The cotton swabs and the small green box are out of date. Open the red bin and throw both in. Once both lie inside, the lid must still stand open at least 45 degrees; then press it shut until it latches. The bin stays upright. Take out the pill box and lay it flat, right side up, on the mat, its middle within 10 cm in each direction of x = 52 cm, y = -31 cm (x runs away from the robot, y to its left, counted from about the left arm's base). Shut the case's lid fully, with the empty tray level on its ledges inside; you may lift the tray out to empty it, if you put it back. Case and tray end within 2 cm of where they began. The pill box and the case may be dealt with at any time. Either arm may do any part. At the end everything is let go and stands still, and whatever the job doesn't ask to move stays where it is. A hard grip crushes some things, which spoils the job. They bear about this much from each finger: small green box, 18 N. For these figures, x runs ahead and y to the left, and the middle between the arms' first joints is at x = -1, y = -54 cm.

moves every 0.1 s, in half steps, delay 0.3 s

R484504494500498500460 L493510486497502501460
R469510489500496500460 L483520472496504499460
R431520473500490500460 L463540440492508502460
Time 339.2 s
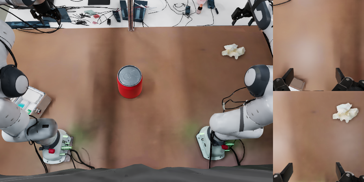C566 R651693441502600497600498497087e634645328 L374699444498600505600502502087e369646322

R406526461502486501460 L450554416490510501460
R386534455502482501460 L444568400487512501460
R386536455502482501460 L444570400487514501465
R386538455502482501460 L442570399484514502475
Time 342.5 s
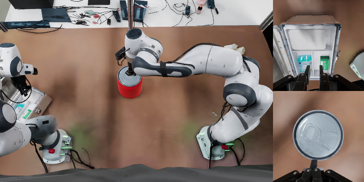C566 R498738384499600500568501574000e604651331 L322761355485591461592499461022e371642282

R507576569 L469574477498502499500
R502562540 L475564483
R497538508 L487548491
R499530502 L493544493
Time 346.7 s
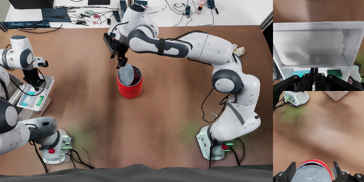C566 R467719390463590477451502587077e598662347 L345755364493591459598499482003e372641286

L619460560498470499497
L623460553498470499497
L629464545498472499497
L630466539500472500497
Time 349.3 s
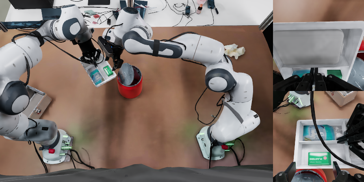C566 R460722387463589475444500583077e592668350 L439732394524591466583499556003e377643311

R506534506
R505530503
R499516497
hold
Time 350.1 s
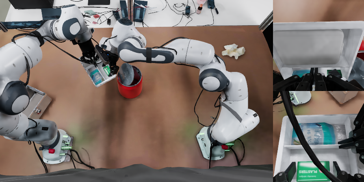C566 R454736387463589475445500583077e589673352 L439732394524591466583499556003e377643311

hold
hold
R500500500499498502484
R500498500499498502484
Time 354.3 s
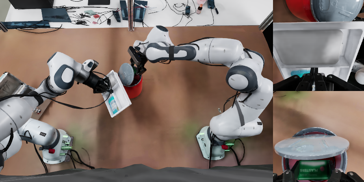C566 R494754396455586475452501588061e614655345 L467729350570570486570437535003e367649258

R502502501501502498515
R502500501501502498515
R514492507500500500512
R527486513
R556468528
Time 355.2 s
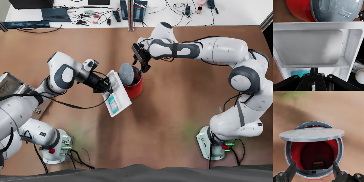C566 R502750401455586476453501588076e617653342 L467729350570570486570438534003e367649258

R481458446466540494500
R476460443464542493500
R474462445466540494500
R474462445463540494500
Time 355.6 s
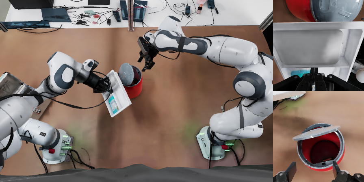C566 R506740397453583470472518594076e619649335 L467729350570570486570438534003e367649258

R476462446463542494500
R476464446464542493500
R476462446466542494500
R474460445464542496500
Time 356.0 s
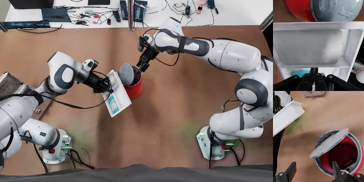C566 R501732386447577464503544590076e618646327 L467729350570570486570438534003e367649258

R476462446464542496500
R474462445463540494500
R474460445464540493500
R475462447466538494500
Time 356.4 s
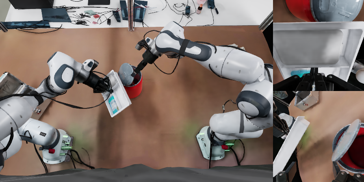C566 R496724375438570463531565570076e616643316 L467729350570570486570438534003e367649258

R475462447469538496500
R483474460478528497500
R491482474487518498500
R494492491493506500500
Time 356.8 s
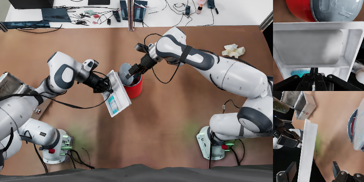C566 R491716364431563465551577539076e614643302 L467729350570570486570438534003e367649258

hold
hold
hold
hold
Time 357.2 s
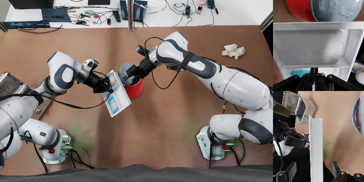C566 R489713359428561467556579526076e614643294 L467729350570570486570438534003e367649258

hold
hold
hold
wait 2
R487514494498500499481
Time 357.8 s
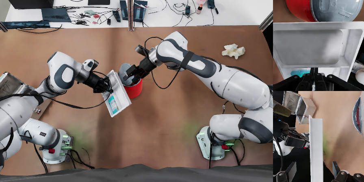C566 R489713360428561467555579526076e614643295 L467729350570570486570438534003e367649258

R474526488498500499481
R456544483500502500484
R450550481502502501495
R455542482
R467530488
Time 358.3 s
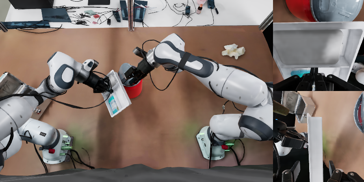C566 R485717358429561466556579526060e614643299 L467729350570570486570438534003e367649258

R485510497
R496504499
hold
hold
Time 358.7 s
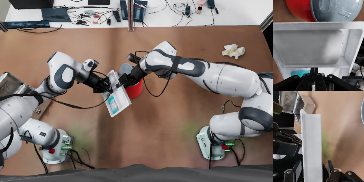C566 R477724354428561467555579526057e613643307 L467729350570570486570438534003e367649258

hold
R500500500500500500460
R500502500500500500460
R500502500500500500460
R498502499500500500460
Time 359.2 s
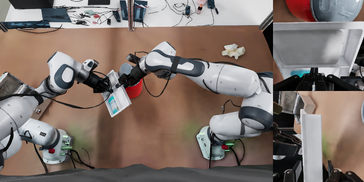C566 R477724354428561467555579526056e613643308 L467729350570570486570438534003e367649258

R498502499500500500463
R498500499500500500463
R500500500500500500463
hold
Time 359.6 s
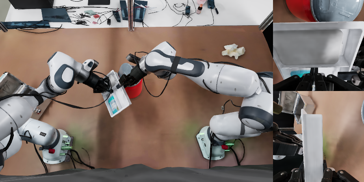C566 R477724354428561467555579526036e613643308 L467729350569571486570438534003e367649258

R500502500 L500498500500500500523
L500498500500500500523
R509514504 L501500498500500500522
R518524512 L498504496500500500513
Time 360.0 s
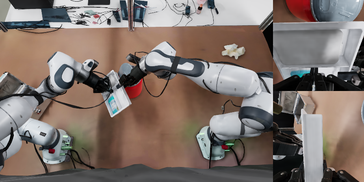C566 R477724354428561467555579526036e613643308 L467729350569571486570438534003e367649258

R554534509503494499490 L498504499
R582534504506488499490
R615516490509480497490
R629502480513474494490
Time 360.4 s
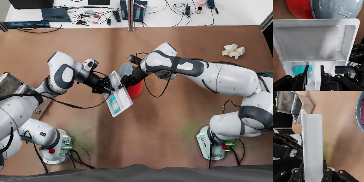C566 R480729355429562467556579527036e613643306 L467729350570570486570438534026e367649258

R636496476513472494490
R637498478513472494490
R637502478513472494490
R637500478513472494490
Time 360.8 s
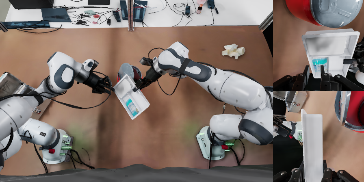C566 R504733353437567461553574542036e614643292 L467729350570570486570437534026e367649258

R635500484515470496490
R635504492516468494490
R633514514517466492490
R628520528519462493490
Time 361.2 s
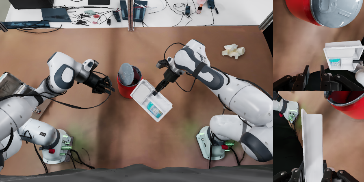C566 R532734350449574457546566560036e617646278 L467729350570570486570437534026e367649258

R612530560519460493490
R597538579517460492490
R566544606518462491490
R548548616517464492490
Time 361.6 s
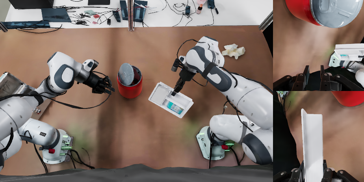C566 R559739354465583457531554579036e619646276 L467729350570570486570437534026e367649258

R523548621516468494490
R513548621514470493490
R502546626514472493490
R495546626513474494490
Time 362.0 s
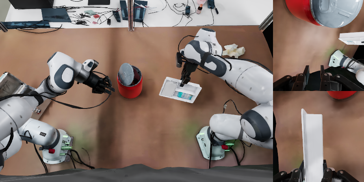C566 R573749375482590461510541591036e620642296 L467729350570570486570437534026e367649258

R492548627512476493490
R497548628512476493490
R495546626512476493490
R495544626513474494490
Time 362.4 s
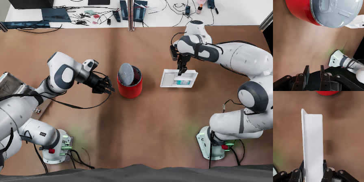C566 R573760401493595469492531595036e622644322 L467729350570570486570437534026e367649258

R498544607516478494490
R501542589518482495490
R507536533525490502490
R512534493531496508490
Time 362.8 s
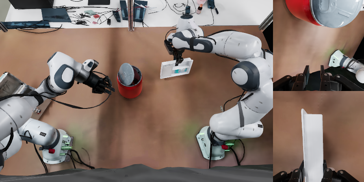C566 R572770427501597478475522594036e624653344 L467729350570570486570437534026e367649258

R519524464531500508490
R514512464528500509490
R509500472528502509490
R515498467528502509490
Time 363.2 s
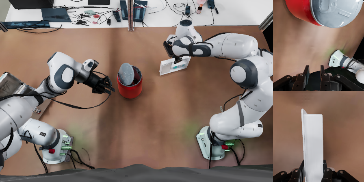C566 R573778434500600496469504595036e624654345 L467729350570570486570437534026e367649258

R516500462528500509490
R512500467528500509490
R514502476523502508490
R512502479520502506490
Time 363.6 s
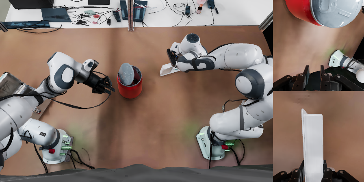C566 R574779428494598516469483593036e624647332 L467729350570570486570437534026e367649258

R508498491511502502490
R507498497
R504496505
R505498503
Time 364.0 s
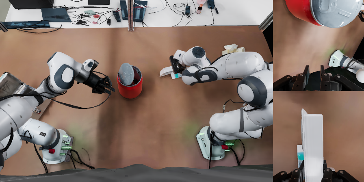C566 R576780422488594531470467590036e623644324 L467729350570570486570437534026e367649258

R504500501
hold
hold
hold
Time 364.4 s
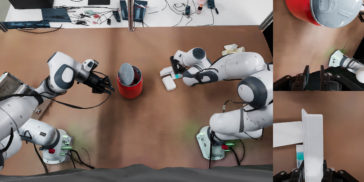C566 R576780423489594532471467590036e623644324 L467729350570570486570437534026e367649258

R498484511496500499490 L502502497
R494472520489500498490 L505504496
R486442522477502494490 L505504496
R482428517468504493490
R487428465467512499490
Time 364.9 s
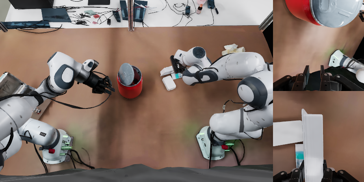C566 R576778424489595530471468590036e623644323 L468729350570570486570437534026e367649258

R496446416469518506490
R503458372471522507490
R499452367471524507490
R499448372468524508490
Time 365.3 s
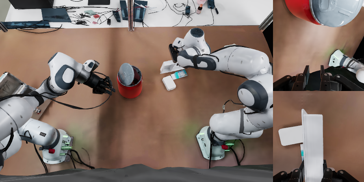C566 R574765422493599510477489597036e622643318 L468729349570570486570437534026e367648258

R502454374467526509490
R499454375467528509490
R494452376470526509490
R478450377467530509490
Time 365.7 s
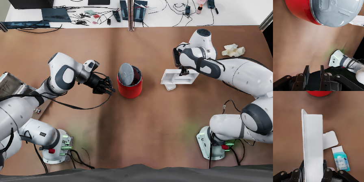C566 R575755395488599490495510599036e620642297 L468730349570570486570437534026e367649258

R466452379466534511490
R438456394465536513490
R417458404465538513490
R390466431468538512490
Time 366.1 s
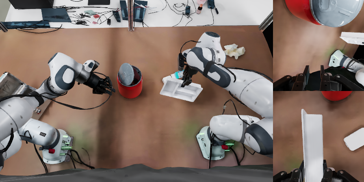C566 R572745369478593470516534593036e622644280 L468730349570570486570437534026e367649258

R380474453473538511490
R369486480477536509490
R362492497479534510490
R360496515482530509490
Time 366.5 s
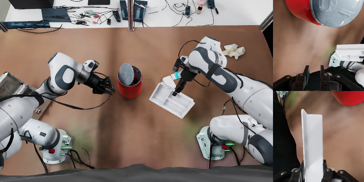C566 R554736351460581457536557574036e624646274 L468730349570570486570437534026e367649258

R363500522484528509490
R362500523486528507490
R362500523486530507490
R364500524486530507490
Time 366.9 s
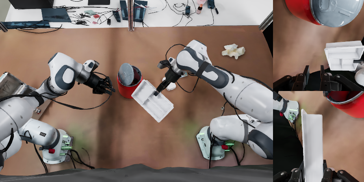C566 R527734350446572457548569555036e622644283 L468730349570570486570437534026e367649258

R364498524487528508490
R382494518488524507490
R400490513489520505490
R432472501496510502490
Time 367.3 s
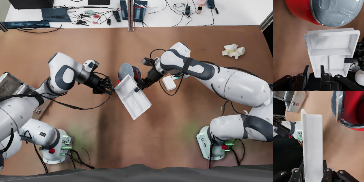C566 R499734354434565463554576536036e618642298 L468730349570570486570437534026e367649258

R451458491
R469458489
R477466492
R488486497
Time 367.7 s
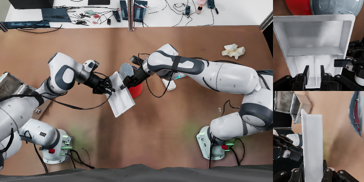C566 R481730355428561467555579526036e614643310 L468730349570570486570437534026e367649258

R494496501
hold
hold
hold
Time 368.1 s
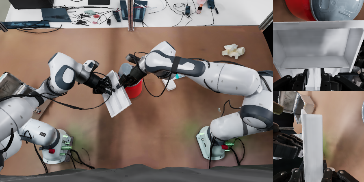C566 R477724354429562467556579526036e614643309 L468730349570570486570437534026e367649258

hold
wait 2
L498500499500500500473
L498502499500500500474
L498502499500500500477
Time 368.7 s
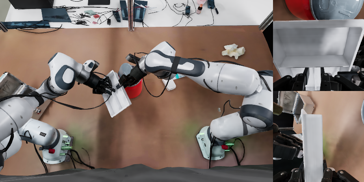C566 R477724354429562467556579526036e614643309 L468730349570570486570437534026e367649258

L500502500500500500486
L500500500500500500495
hold
hold
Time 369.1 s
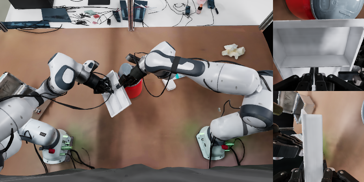C566 R477724354429562467556579526036e614643309 L468730349570570486570437534004e367649258

hold
R500500500499500502540
R502500501499500502540
R513490506499500502540 L499500502
R525480509500500500535
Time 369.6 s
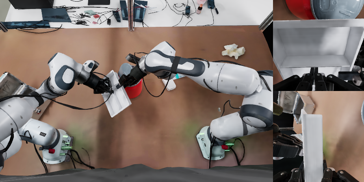C566 R477724354428562467556579526036e614643309 L468730349570570486570437534003e367649258

R557468526503498499525 L484502509501502503497
R581466537504496501515 L470502516499504504497
R601504550514488504506 L432504537499510509497
R600542555521480509500 L406504550498516513497
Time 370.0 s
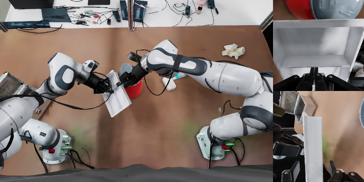C566 R480722356428561467555579527069e615643307 L468730349570571486570437534003e367649258

R598570555523476508500 L386504563497518515497
R595564559523476508500 L384504562497520515497
R594560558523476508500 L384504562499520516497
R596564554525476509500 L384504562499520516497
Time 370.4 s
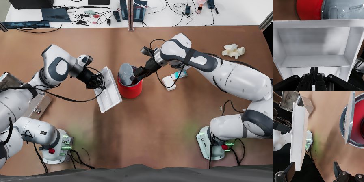C566 R499725367429562467548577541080e618642302 L453731357563575481577442528003e368647263

R595564556525476509500 L383506557499520516497
R597562557525476509500 L377510550499520516497
R595564556526474508500 L374514538498522518497
R595564556528474509500 L373516528498522518497
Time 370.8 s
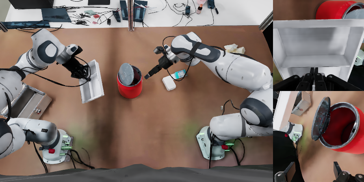C566 R519738379430564467534570563080e620642309 L429732370552581473586451517003e371643275

R594562558527474511500 L371522513498522518497
R595562559527476511500 L369526502501522517497
R595564559525476509500 L371530484499520519497
R594564558526474508500 L375532475498520518497
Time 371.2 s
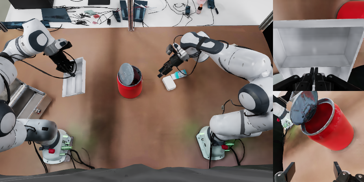C566 R539751392432566467516557580080e622643319 L403735378537586466592462504003e370641286

R591564558528474509500 L379540458499520516497
R593564559527476511500 L382540450500520514497
R595564559525476509500 L387542439502520516497
R594562560525476509500 L390542434501518517497
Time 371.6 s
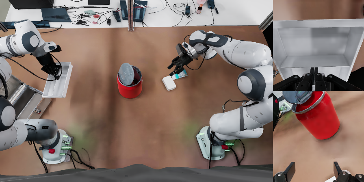C566 R558764404433567468497540592080e627647332 L376742374520590461596474490003e370641287

R592562561526476508500 L393544433502518516497
R594564558523476508500 L392544431500518514497
R590560555522478507500 L392544431500518514497
R584556554521480509500 L393544433500518514497
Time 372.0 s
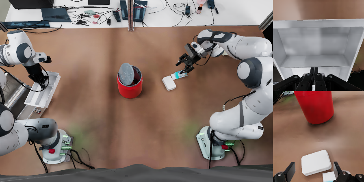C566 R578778417434569470478520595080e634653345 L353750362505591459596484476003e370642280

R559538537514486504500 L395542449501514513497
R536524522508490503500 L395542463502512511497
R512506508504494501500 L408544497501508506497
R504500501 L425550519
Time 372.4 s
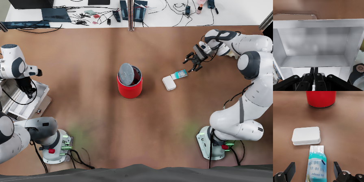C566 R596790428434569472463503593080e641662356 L331759348491591459593493465003e371643274

R502500497 L458548523
R502500497 L483540511
R502500497 L501518498
L499504497
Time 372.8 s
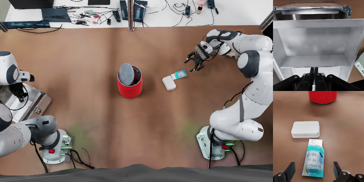C566 R599792430434570472460500592080e643665358 L315769347486591460592496461003e368642280

L496498499
L497498498
L497500498
L497500498
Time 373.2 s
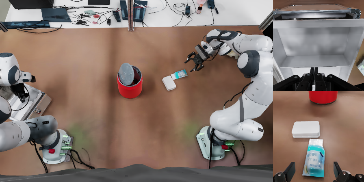C566 R599792430434570471460500592080e643665358 L314773348486591460592497461003e367641286

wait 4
R492512494498504499500 L501500503507500497497
R485522490498508499500 L503502507513500494497
R469544484500512500500 L505510503512500493497
R462556482502514501500 L504518498
R473556487502510501500 L500520500
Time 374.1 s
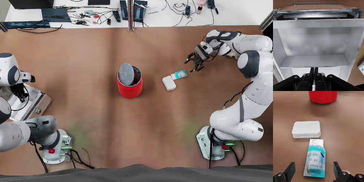C566 R598793429434570472462501592080e643665358 L314773348486592462592497460003e367641285

R488546497 L497514498
R498530506 L496510495
R498530506 L496510495
R498518503 L499514502492502504497
